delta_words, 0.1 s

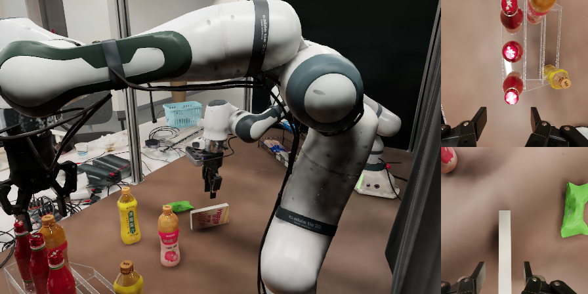R -39 615 1137, -8 100 -2, -39 -1 92, 50. L -330 349 543, 2 100 -2, 65 0 76, 60. Camera 762, 0 35 94, 100 0 0

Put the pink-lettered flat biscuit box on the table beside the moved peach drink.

R right 3 up 1 tipaway 0 open 1 L right 0 close 1
